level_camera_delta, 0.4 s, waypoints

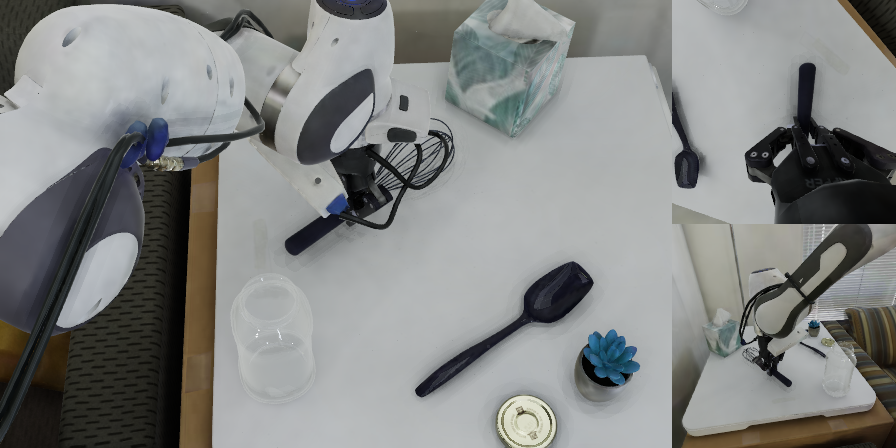R 14 974 697, 0 100 -1, -63 0 78, 22. Camera 1002, 0 82 57, 100 0 0

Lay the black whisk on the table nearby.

R506509502500501499479
